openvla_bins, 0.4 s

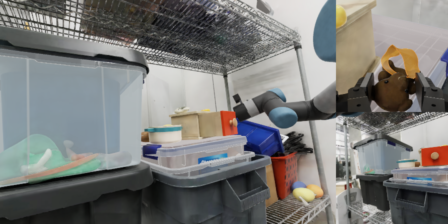R 223 61 808, -82 44 36, 43 7 90, 41. Camera 287, -8 -99 12

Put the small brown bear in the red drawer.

129 126 128 128 128 128 6
